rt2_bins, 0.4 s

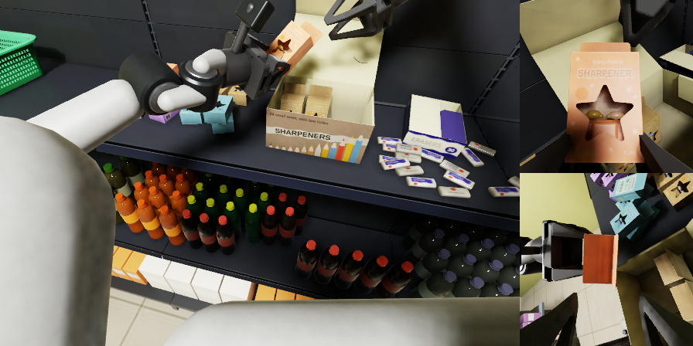R 570 -81 234, -3 84 -54, 61 -41 -68, 51. L 551 19 182, 65 -74 -17, -75 -61 -26, 44. Base. Camera 67 58 386, 69 -1 -73, -1 -100 0

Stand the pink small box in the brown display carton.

0 128 128 131 134 132 124 110 124 123 129 129 123 124 141 128 128 128
